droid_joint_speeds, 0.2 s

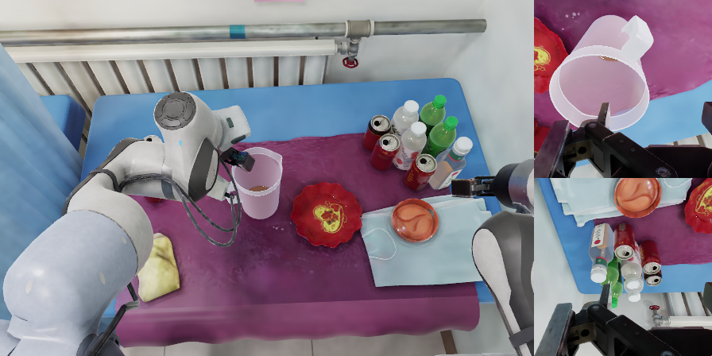R joints -2 -62 -9 -159 -5 125 -7, 346 -362 392, 46 1 -89, -1 100 1, 88. L joints -16 -11 -2 -141 -8 148 13, 503 131 251, 26 -15 -95, 43 90 -2, 88. Camera 1 42 1142, 45 0 -89, -4 -100 -2

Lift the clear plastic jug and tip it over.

[0.00, 0.00, 0.00, 0.00, 0.00, 0.00, 0.00, 0.00, 0.01, 0.00, -0.01, 0.00, -0.01, -0.01, 0.01, 0.00]
